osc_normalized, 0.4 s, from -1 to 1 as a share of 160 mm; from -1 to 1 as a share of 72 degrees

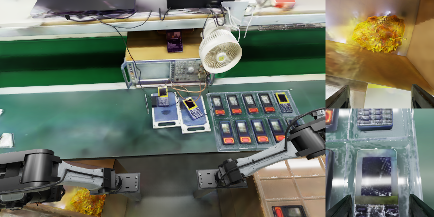R 200 -650 49, 63 4 -78, -1 -100 -6, 58. L -17 509 -43, 14 0 -99, 1 -100 0, 62. Camera -129 16 842, 51 -1 -86, -4 -100 -2

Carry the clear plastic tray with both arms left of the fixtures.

[0.177, -0.043, 0.024, -0.005, 0.000, 0.001, -0.18, 0.032, -0.021, 0.300, -0.002, -0.023, 0.000, -0.26]
